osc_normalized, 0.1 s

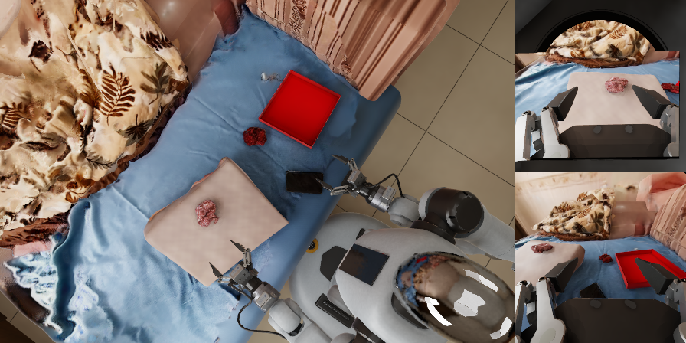R 291 -222 228, 98 3 -19, 2 -100 -5, 98. L 422 207 227, 95 -14 -27, -14 -99 2, 98. Camera 345 104 1517, 10 -14 -99, -83 -56 0

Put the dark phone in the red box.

[-0.006, -0.050, -0.081, 0.052, -0.018, -0.093, -1.00, 0.000, 0.000, 0.000, 0.000, 0.000, 0.000, -1.00]
